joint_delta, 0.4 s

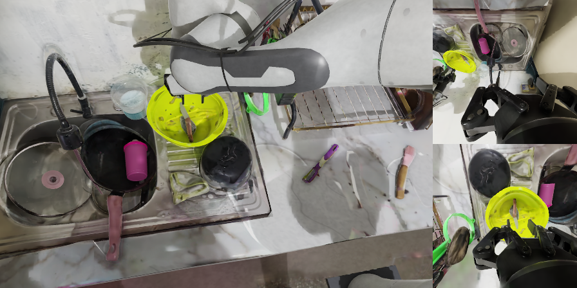R joints 16 31 22 -92 -14 121 43, 566 4 177, 0 1 -100, 4 100 1, 48. L joints 1 -64 9 -161 2 127 5, 350 434 400, 49 -3 -87, 1 100 -3, 87. Camera 127 58 794, 43 -14 -89, -17 -98 7

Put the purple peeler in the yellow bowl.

R444247497127583636609501 L500500500500500500500501
